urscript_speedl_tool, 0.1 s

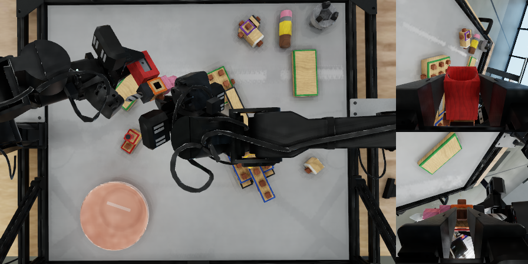R -74 510 66, -70 58 40, -71 -57 -42, 13. L -129 511 148, 73 56 40, 47 -83 32, 37. Camera 716, -1 100 1, 100 1 0

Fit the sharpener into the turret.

speedl(in_tool([0.000, 0.000, 0.000, 0.00, 0.00, 0.00]), a=5) # right
rq_move(255) # right
speedl(in_tool([-0.021, 0.004, -0.015, 0.02, 0.29, 0.09]), a=5) # left
rq_move(255) # left
